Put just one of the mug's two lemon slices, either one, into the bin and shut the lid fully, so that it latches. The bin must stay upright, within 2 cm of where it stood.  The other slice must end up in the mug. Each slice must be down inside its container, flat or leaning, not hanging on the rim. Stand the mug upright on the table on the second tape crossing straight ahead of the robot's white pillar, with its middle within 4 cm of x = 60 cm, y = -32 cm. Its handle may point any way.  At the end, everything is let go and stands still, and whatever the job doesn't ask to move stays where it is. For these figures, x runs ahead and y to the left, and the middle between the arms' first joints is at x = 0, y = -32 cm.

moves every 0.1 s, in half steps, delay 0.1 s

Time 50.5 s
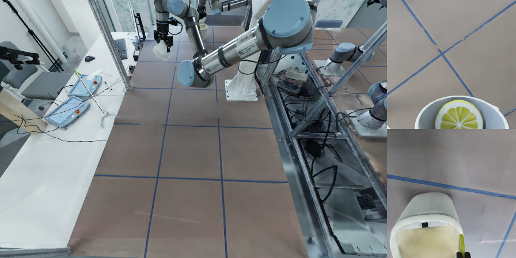C555 R509705738485593533402491481004 L449655514491599487580500440081

R558494520501494484496
R533496512499498492496
R516498505
R508498501
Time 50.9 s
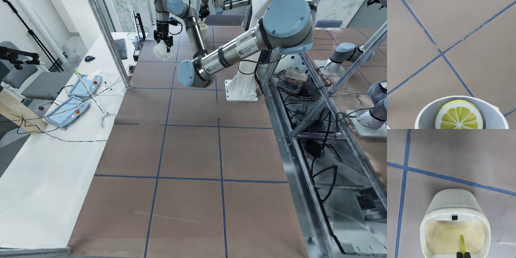C555 R518704742492594534402500478004 L449655514491599487580500440081

hold
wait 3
R500512504500498496496
R501524510501498492496
R501534514501498490496
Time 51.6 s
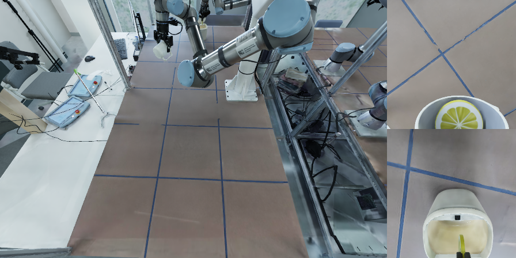C555 R519704742493594533402500478004 L449655514491599487580500440081

R501542516501498488496
R501544518503498486496
R503546518503498486496
R503548518503500486496
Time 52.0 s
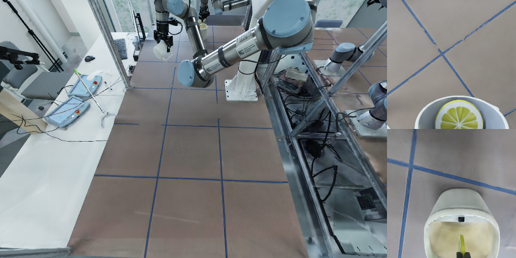C555 R519708744497594534403505477004 L449655514491599487580500440081

R503542518501500488496
R501542518501500490496
R501544518499500490496
R501546516499498490496
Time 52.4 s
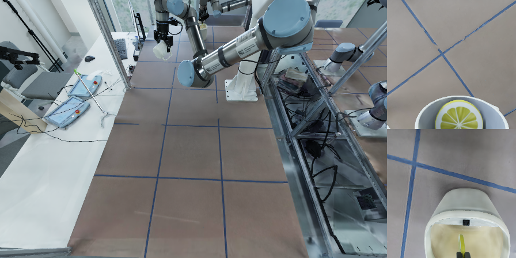C555 R520713746502594535403510477004 L449655514491599487580500440081

R503546516499498490496
R501548516499498490496
R501548516499498492496
R501546516497500492496
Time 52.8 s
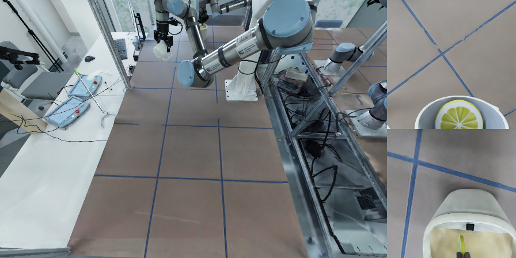C555 R520718748505594534404514477004 L449655514491599487580500440081

R501542516497500492496
R501540514498500494496
R501538512
R501536510498500498496
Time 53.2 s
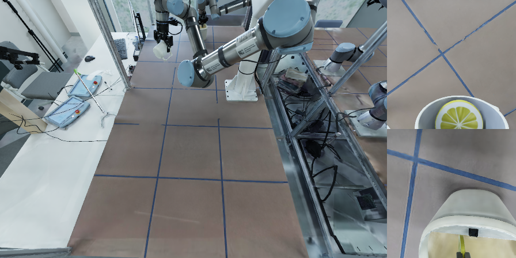C555 R521723750508594534404517477004 L449655514491599487580500440081

R501534510
R501530508496500498496
R501528508
R500524506
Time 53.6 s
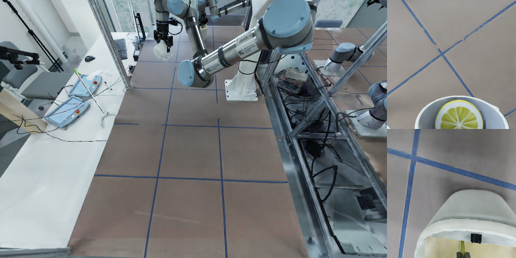C555 R521727752509594533404517477004 L449655514491599487580500440081

R500522506
R500520506
R498518504498500500496
R498518504
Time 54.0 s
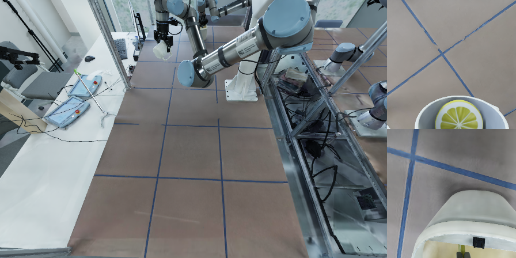C555 R521730753510594532404518477004 L449655514491599487580500440081

R498516504
R498514502
R498514502498500500496
R498512502
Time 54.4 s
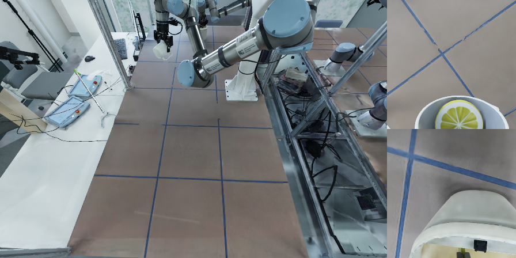C555 R521732753510595531404517477004 L449655514491599487580500440081

R498512502
R498510502
R498510502
R498510500498500498496
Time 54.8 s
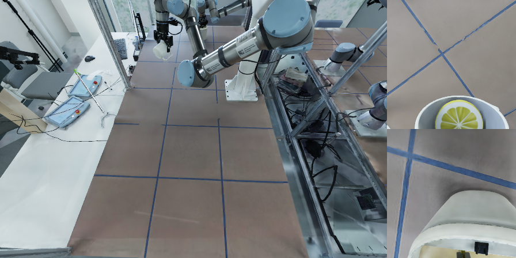C555 R521733754510595531404517477004 L449655514491599487580500440081

R500510500
R500510500
R500510502
R498510502
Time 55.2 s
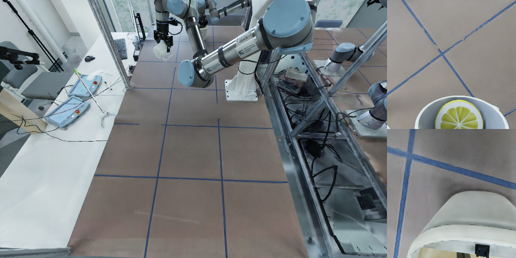C555 R522734754510595530404518477004 L449655514491599487580500440081

R498510502
R498508500
R498506500
R498504500
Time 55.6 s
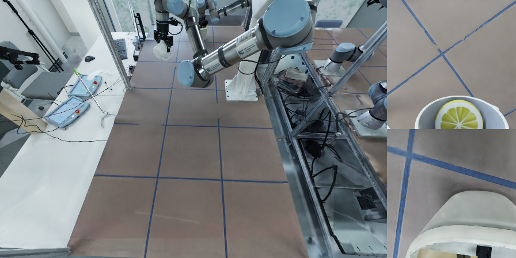C555 R522735754510595530404518477004 L449655514491599487580500440081

hold
hold
hold
R498500498498500500514
R500500498498500500508
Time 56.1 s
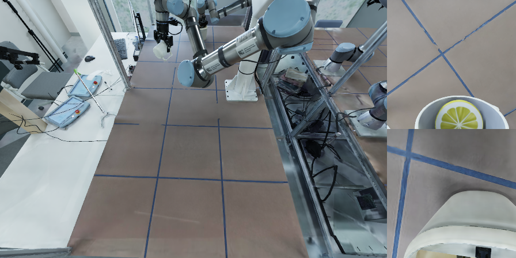C555 R521735754510595530404518476004 L449655514491599487580500440081

R500500500498500500508
R500498500500500500508
hold
hold
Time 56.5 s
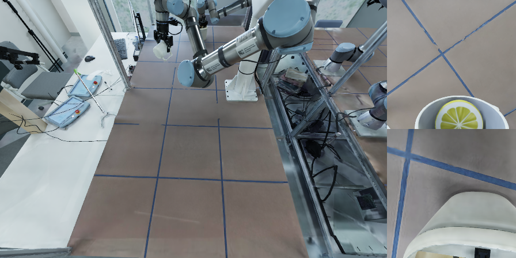C555 R521735754510595529404518476012 L449655514491599487580500440081

hold
R500486496
R497476492
R497466490502500502500
